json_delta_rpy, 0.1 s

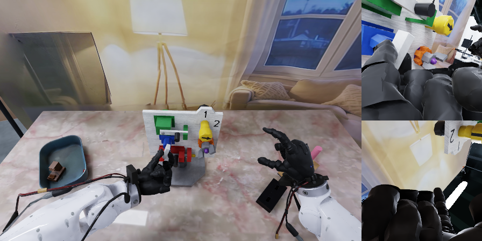R 446 -256 267, 26 96 2, -71 20 -68, 60, tips -33 -115 184, -29 -190 189, -18 -134 104, -4 -136 98, 14 -135 95. L 467 36 195, 98 -8 16, -3 -95 -32, 8, tips 19 144 189, 15 163 177, 1 131 108, 14 131 99, 30 132 94. Camera 91 -13 720, 71 0 -71, 1 -100 0

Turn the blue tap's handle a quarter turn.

{"left": {"position": {"x": 0.0, "y": -0.4, "z": -0.2}, "rotation": {"roll": -4.2, "pitch": 0.1, "yaw": 0.0}, "grip": 0.00}}
